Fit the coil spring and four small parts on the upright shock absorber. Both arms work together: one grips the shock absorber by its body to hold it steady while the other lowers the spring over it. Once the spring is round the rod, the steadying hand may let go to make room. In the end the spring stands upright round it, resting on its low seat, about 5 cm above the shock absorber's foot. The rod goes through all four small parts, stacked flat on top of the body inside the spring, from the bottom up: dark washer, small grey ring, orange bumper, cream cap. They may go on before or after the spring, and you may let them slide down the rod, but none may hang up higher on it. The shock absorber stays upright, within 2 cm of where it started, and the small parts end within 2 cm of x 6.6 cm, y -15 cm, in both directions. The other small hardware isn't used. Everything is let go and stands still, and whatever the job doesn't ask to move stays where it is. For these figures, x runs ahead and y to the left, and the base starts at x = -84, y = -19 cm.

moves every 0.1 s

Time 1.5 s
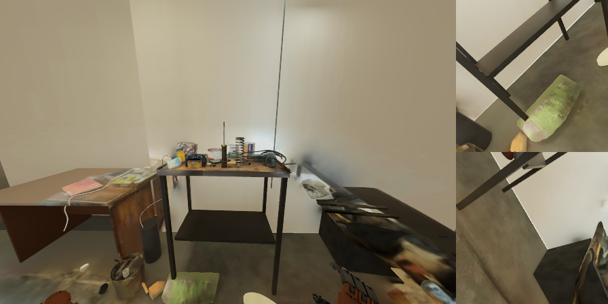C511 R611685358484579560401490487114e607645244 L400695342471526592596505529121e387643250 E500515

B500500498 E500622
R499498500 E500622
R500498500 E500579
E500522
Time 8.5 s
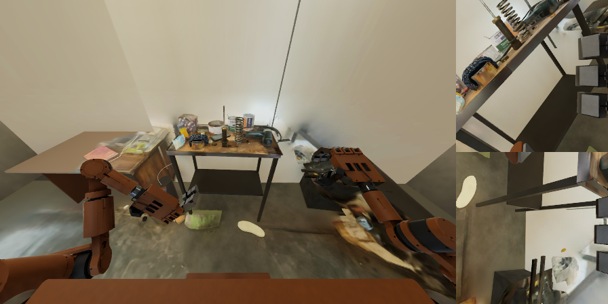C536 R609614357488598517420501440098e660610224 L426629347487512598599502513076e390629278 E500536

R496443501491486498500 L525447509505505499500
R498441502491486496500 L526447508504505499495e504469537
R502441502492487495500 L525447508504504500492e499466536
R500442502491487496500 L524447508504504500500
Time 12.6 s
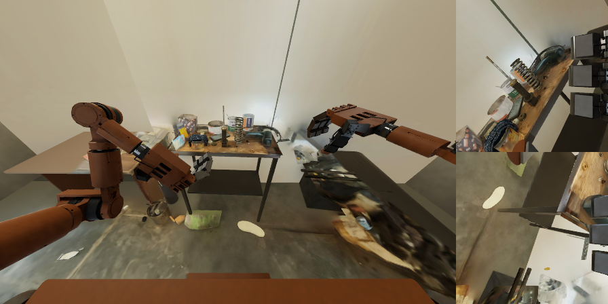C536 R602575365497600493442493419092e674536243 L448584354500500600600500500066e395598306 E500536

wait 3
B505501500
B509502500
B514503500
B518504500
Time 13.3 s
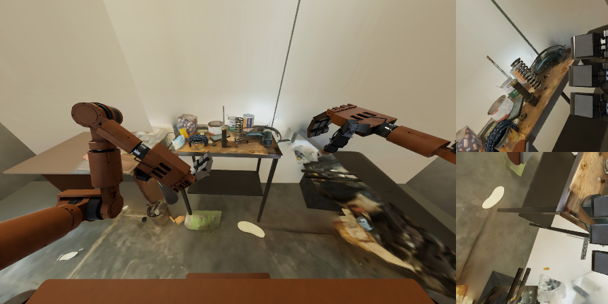C537 R605579366497600493442493418092e677540245 L451588355499500600600500501066e397602307 E500536

B519505500
B520506500
B520506500
B519506500
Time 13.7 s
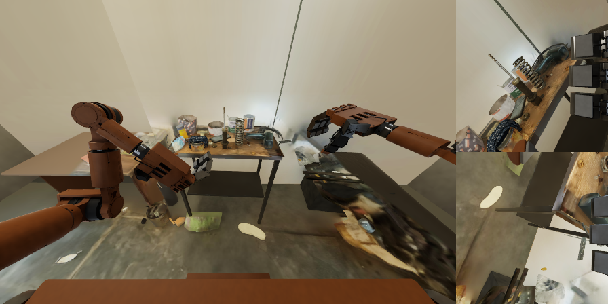C536 R608575369497600493442493419092e679536247 L453583357500500600600500500066e400597310 E500536

B519505500
B519505500
B519505500
B520505500
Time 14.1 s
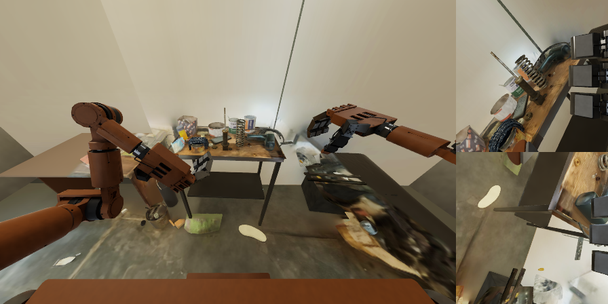C536 R607576367497600493442493419092e677537245 L452584357500500600600500500066e399599310 E500536

B520505500
B520505500
B520505500
B520505500
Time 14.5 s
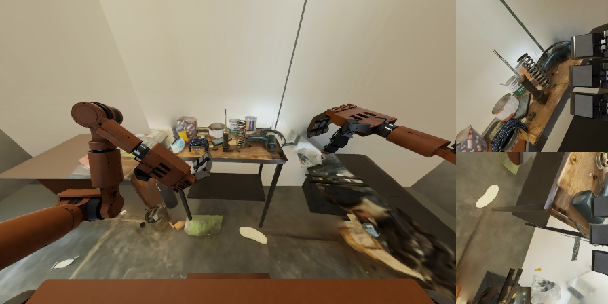C536 R607578369497600493443493418092e679538247 L453586357499500600600500501066e399600309 E500536

B519505500
B519506500
B519506500
B519506500
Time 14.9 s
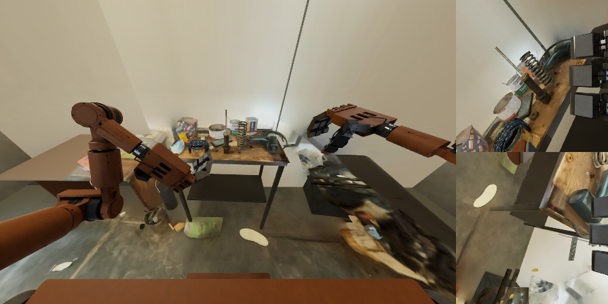C536 R608579369497600493443493418092e680539247 L453587357499500600600500501066e400601309 E500536

B520505500
B520505500
B520505500
B520505500
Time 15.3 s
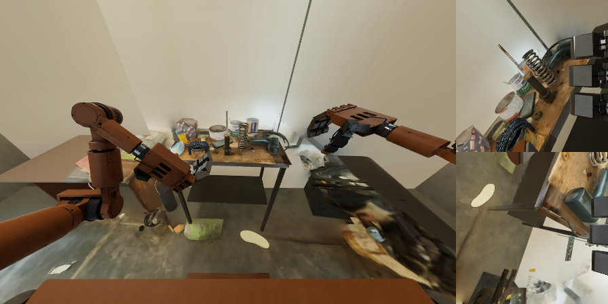C536 R607578368497600493443493418092e679539247 L452586356499500600600500501066e399600308 E500536

B519505500
B519505500
B519505500
B520505500
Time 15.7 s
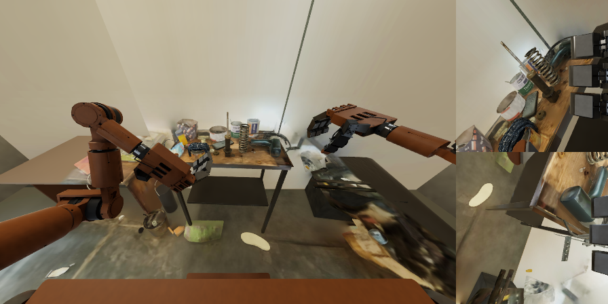C536 R606578367497600493443493418092e678538245 L451586355499500600600500501066e398600307 E500536

B520506500
B520506500
B520506500
B519505500
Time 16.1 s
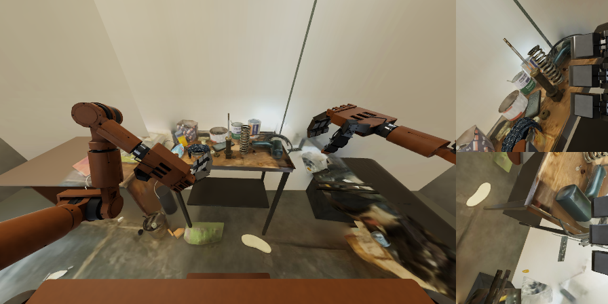C536 R609574371497600493443493418092e681535249 L455582359499500600600500501066e401596311 E500536

B519505500
B519505500
B519505500
B520505500
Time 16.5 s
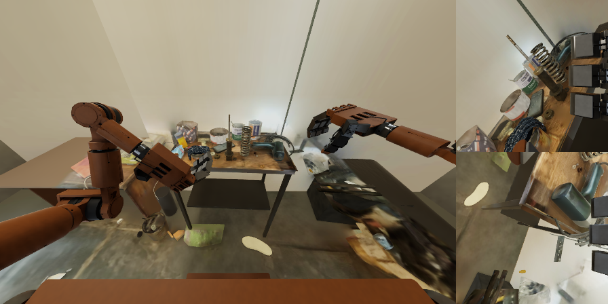C536 R605577368497600493442493419092e676537246 L450585356500500600600500500066e397599309 E500536

B520505500
B520505500
B520506500
B520506500
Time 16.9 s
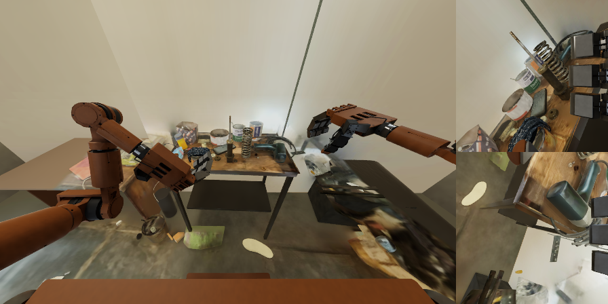C536 R608577370497600493442493419092e679538248 L453585358500500600600500500066e400600311 E500536

B519506500
B519505500
B519505500
B519505500
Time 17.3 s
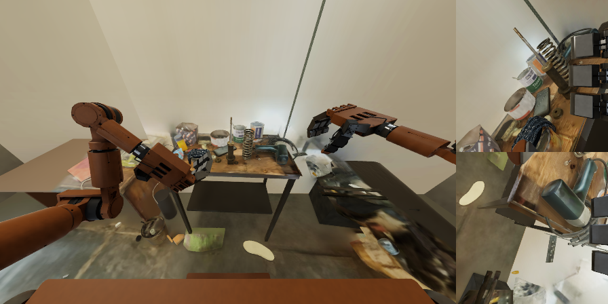C536 R606577370497600493443493418092e678538248 L451585358499500600600500501066e398599310 E500536

B520505500
B520505500
B520505500
B520505500
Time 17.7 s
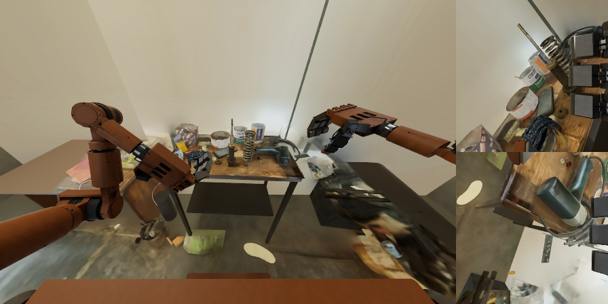C536 R607583367497600493443493418092e679544245 L452591355499500600600500501066e399606307 E500536

B519505500
B519506500
B519506500
B520506500
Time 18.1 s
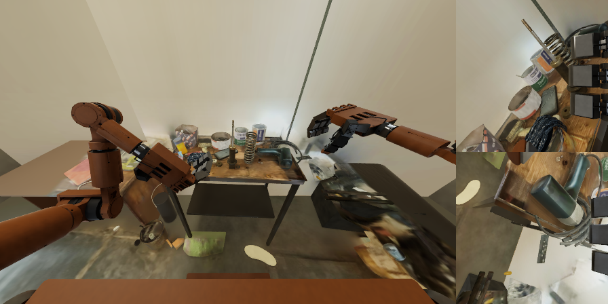C536 R608579371497600493442493419092e679539250 L454587360500500600600500500066e400601313 E500536

B520505500
B520505500
B520505500
B519505500
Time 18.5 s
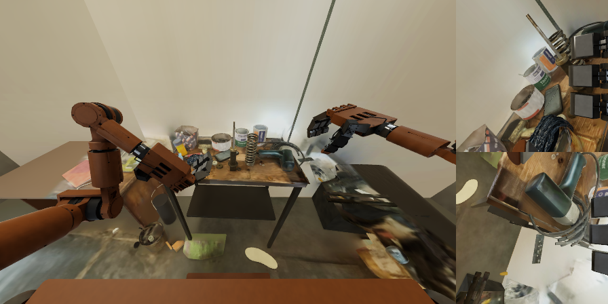C536 R605576368497600493443493418092e677537247 L450585356499500600600500501066e397599308 E500536

B519505500
B519505500
B520505500
B520505500
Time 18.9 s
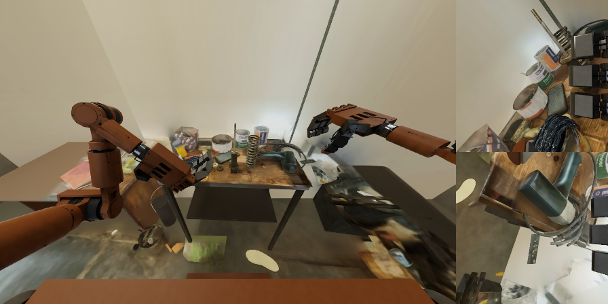C536 R607577370497600493443493418092e679538249 L453585358499500600600500501066e399599311 E500536

B520506500
B520506500
B519506500
B519505500
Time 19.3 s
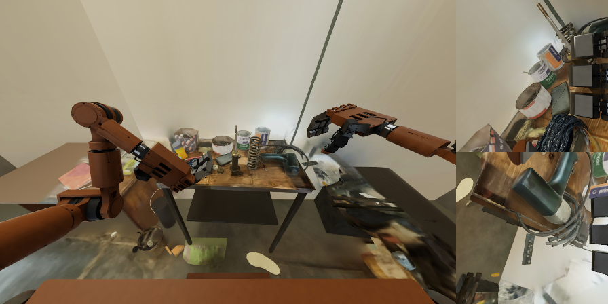C536 R608578364497600493443493418092e680539242 L454587352499500600600500501066e400601304 E500536

B519505500
B519505500
B520505500
B515504500
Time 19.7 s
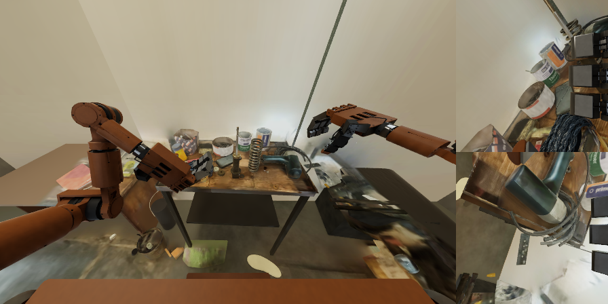C536 R611579371497600493443493418092e683539249 L457587358499500600600500501066e404601310 E500536

B510503500
B506502500
hold
hold
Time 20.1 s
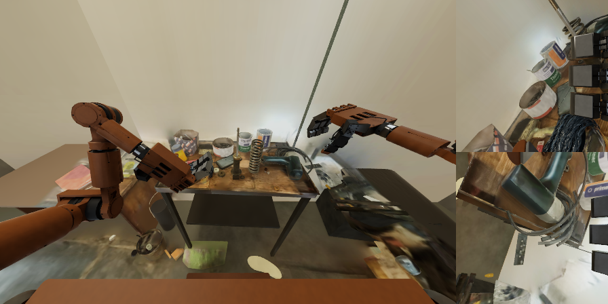C536 R606578370497600493443493418092e678539248 L452586358499500600600500501066e398601311 E500536

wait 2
R488499503502500502500 L513505499500501498500
R477498506503501503500 L527511498499502497500
R465498509504501503500 L541518496499502495500
R455497512506501504500 L550522496500503494500e512520486
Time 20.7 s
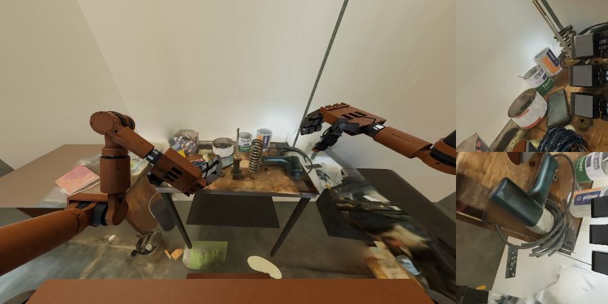C536 R595577373491600498441493419092e675539258 L465592357502500600600494498066e403606307 E500536

R451498513506502504500 L553524496499503494500e513520484
R451498513506502504500 L552523496499503493500
R451497513506502504500 L552523496499503493500
R450497512506501504500e466492552 L552523496499502494500
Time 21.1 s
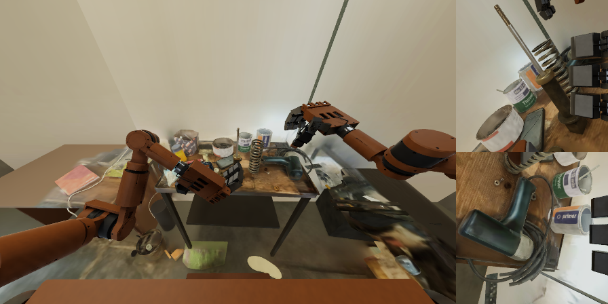C536 R574575378485599507439496421092e665538279 L487601356507500600599485493066e410614300 E500536

R449497512506501504500e461493551 L552523496499502494500
R450496513506502504500 L552523496499503493500
R450497512505502505500 L542519497500502495500
R449497512505501505500 L531514497500501497500
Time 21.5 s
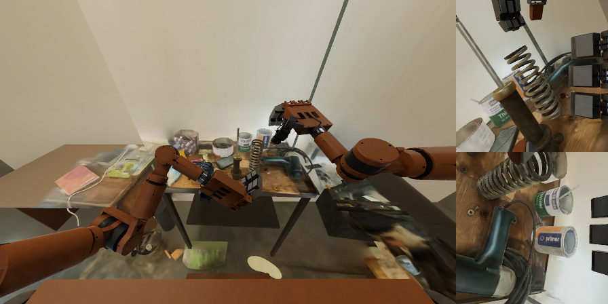C536 R554574384479596516437499422092e648539299 L506610354511500599597477490066e417618294 E500536

R450498512506501504500 L515507499
R452499511506501504500e451508532 L504502500
R469508507503501503500e465507520 L501500500e492498505
R484516503 Le490498505
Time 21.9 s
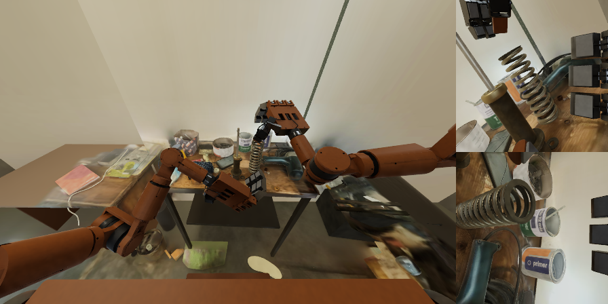C536 R538573387474594523437501423092e633542310 L509611354511500599597476490066e418619293 E500536

R494512501
R498504500
hold
hold
hold
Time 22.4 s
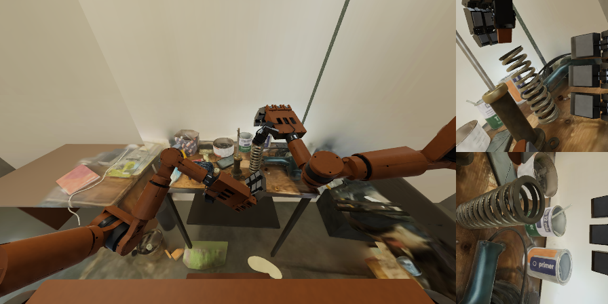C536 R537578388474594521436500423092e631545311 L509611354511500599597476490066e417618294 E500536

hold
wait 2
R499511499
R497523499
R495530499
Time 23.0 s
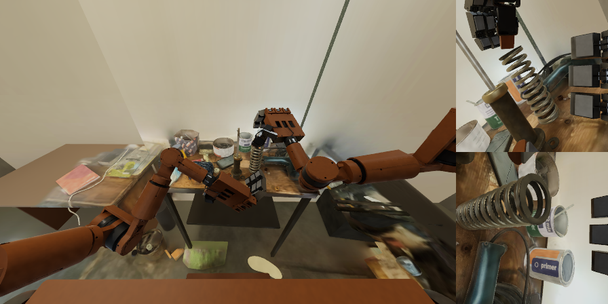C536 R537583388474594522436500423092e629548312 L509611354511500599597476490066e417618294 E500536

R495533498
R498525502501500500460 Le493498504
R500518505501500500460 Le492498504
R500509504500500500492
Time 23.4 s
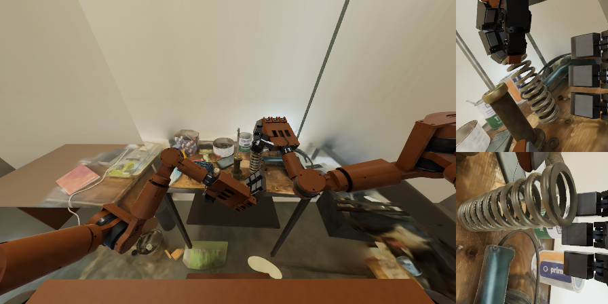C536 R536591389473593524436501423053e627554314 L509611354511500599597476490066e415618295 E500536

R500503501500500500485e498497501
Re498495500
hold
R501486500
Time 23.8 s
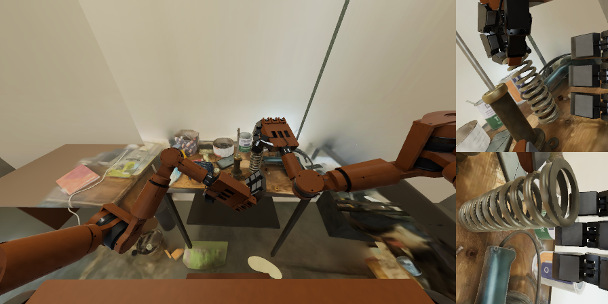C536 R536592389474594523436501423039e627552314 L509611354511500599597476490066e415618295 E500536

R501472500
R501455500
R500444500
R500440500
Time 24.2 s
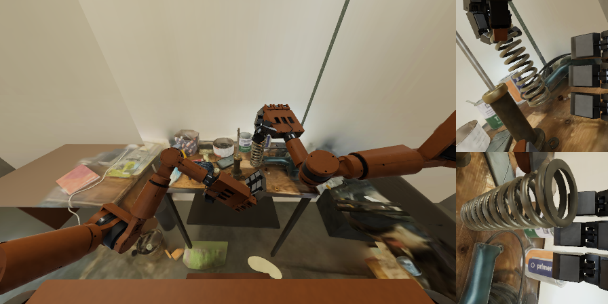C536 R536578389475594522436501423039e629543312 L509611354511500599597476490066e415618295 E500536

R500440500
R500440500e505460483 Le494498503
R500440499e503460482 Le493498503
R500441499 L500499510
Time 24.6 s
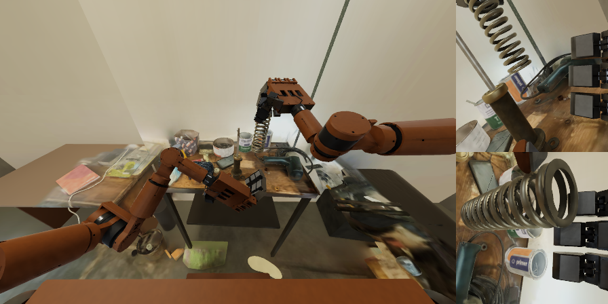C536 R536551389475594522436501423039e631527305 L509611355511500599597476489066e414617296 E500536

R500440499 L501500519
R500440499 L502500524500500500496
R500441499 L502500525
R493443496 L502499526
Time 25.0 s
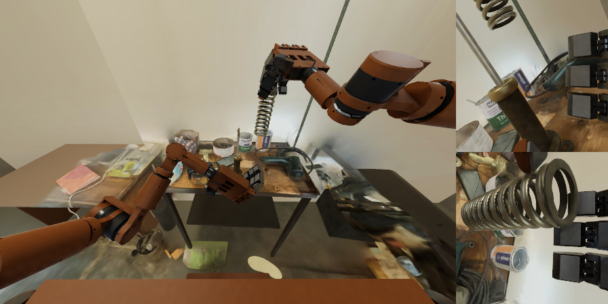C536 R536527389475594522435501424039e631516298 L509612364511500599597477489061e415613300 E500536

R487444492 L502500527
R472457483 L502499525
R460469476 L501499522
R452484473 L502499513500500500486
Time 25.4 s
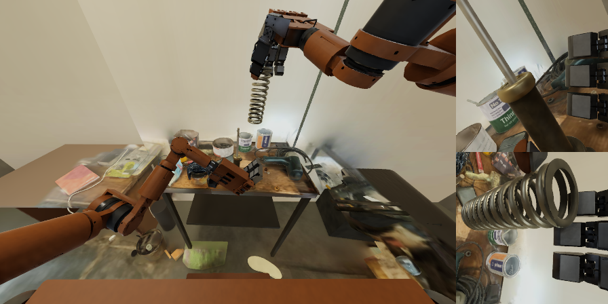C536 R524511381474594522436500423039e621508295 L510612373511500599597477489052e417607303 E500536

R450495472 L501499505500500500486
R459499477 L501499501500499500486
R469500482 L501499500500499500482e493497503
R485500491 Le493497504
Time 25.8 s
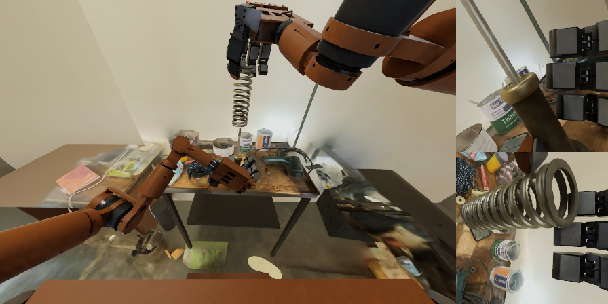C536 R508510373474594522436501423039e608504296 L511611374511500599597476490029e417606304 E500536

R496499497
hold
hold
hold
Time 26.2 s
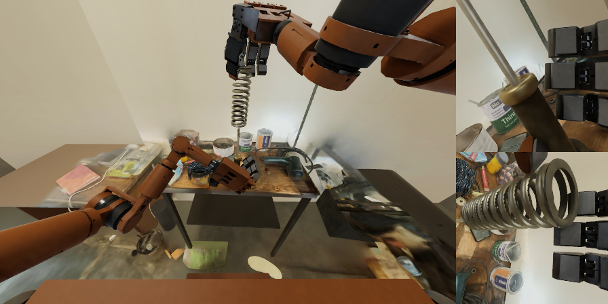C536 R508510372474594522436501423039e607504296 L511611374511500599597476490029e416606304 E500536

hold
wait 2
R500511503
R500522505
R500527503
